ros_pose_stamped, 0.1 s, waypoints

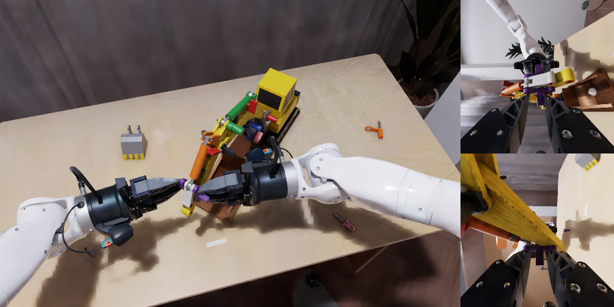R 391 42 189, 8 100 0, 0 0 -100, 24. L 428 97 189, 12 -99 -2, 1 2 -100, 23. Camera 84 62 819, 52 -12 -84, -23 -97 0
right_pose: {position: {x: 0.3907, y: 0.0419, z: 0.1888}, orientation: {x: -0.708, y: 0.029, z: -0.026, w: 0.705}}
right_gripper: {position: 0.0235}
left_pose: {position: {x: 0.4279, y: 0.0970, z: 0.1890}, orientation: {x: -0.040, y: 0.711, z: -0.700, w: 0.047}}
left_gripper: {position: 0.0232}

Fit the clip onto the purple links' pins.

right_pose: {position: {x: 0.3892, y: 0.0409, z: 0.1877}, orientation: {x: -0.708, y: 0.028, z: -0.026, w: 0.705}}
right_gripper: {position: 0.0245}
left_pose: {position: {x: 0.4276, y: 0.1211, z: 0.1895}, orientation: {x: -0.042, y: 0.712, z: -0.699, w: 0.049}}
left_gripper: {position: 0.0243}
